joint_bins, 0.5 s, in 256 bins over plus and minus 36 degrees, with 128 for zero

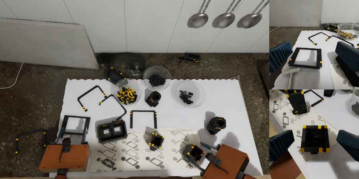R joints 115 -65 -120 -116 43 79 -5, 371 -134 91, 44 51 -74, 76 -65 0, 85. L joints -65 -88 102 -129 22 38 -17, 466 403 112, 93 2 -38, 2 -100 -3, 88. Camera 376 146 798, 38 -1 -92, 0 -100 1

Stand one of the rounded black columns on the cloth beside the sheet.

136 128 135 118 135 146 134 255 128 128 128 128 128 128 128 255
